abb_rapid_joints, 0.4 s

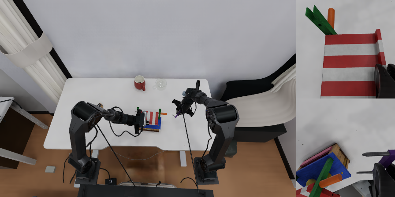R joints 10 108 -61 14 46 39, 317 -199 181, -2 19 -98, -61 -78 -14, 8. L joints -31 116 -42 66 -34 -3, 257 -1 156, 12 -72 -69, -96 9 -26, 5. Camera -135 -16 1090, 52 1 -85, 1 -100 -1
T_ROB_R: MoveAbsJ [10.2,107.7,-60.8,14.4,46.4,39.4], vmax, fine, tool0;
T_ROB_R: g_MoveTo 7.8;
T_ROB_L: MoveAbsJ [-31.0,115.5,-42.3,65.7,-34.2,-2.9], vmax, fine, tool0;
T_ROB_L: g_MoveTo 5.4;

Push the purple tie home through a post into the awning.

T_ROB_R: MoveAbsJ [21.3,105.4,-58.3,2.7,43.3,40.6], vmax, fine, tool0;
T_ROB_R: g_MoveTo 0.0;
T_ROB_L: g_MoveTo 0.0;
